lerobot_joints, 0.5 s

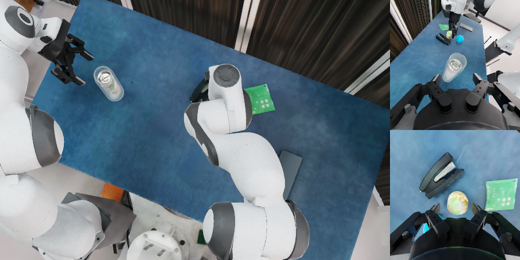R joints 9 40 22 -105 -22 140 -41, 557 60 36, -2 -1 -100, 63 -77 0, 85. L joints 11 14 34 -123 -40 97 80, 406 450 197, 5 -70 -72, -88 -37 30, 85. Camera 218 -64 1473, 16 11 -98, 53 -85 -1
{"right_j1.pos": 8.7, "right_j2.pos": 40.1, "right_j3.pos": 21.7, "right_j4.pos": -105.1, "right_j5.pos": -22.1, "right_j6.pos": 139.9, "right_j7.pos": -41.4, "right_grip.pos": 100, "left_j1.pos": 10.5, "left_j2.pos": 14.3, "left_j3.pos": 33.8, "left_j4.pos": -122.7, "left_j5.pos": -39.7, "left_j6.pos": 97.4, "left_j7.pos": 79.9, "left_grip.pos": 99}

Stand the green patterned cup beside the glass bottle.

{"right_j1.pos": 9.4, "right_j2.pos": 42.2, "right_j3.pos": 20.9, "right_j4.pos": -103.4, "right_j5.pos": -22.8, "right_j6.pos": 141.2, "right_j7.pos": -41.0, "right_grip.pos": 100, "left_j1.pos": 5.6, "left_j2.pos": 7.0, "left_j3.pos": 33.9, "left_j4.pos": -132.7, "left_j5.pos": -35.6, "left_j6.pos": 110.0, "left_j7.pos": 68.7, "left_grip.pos": 99}
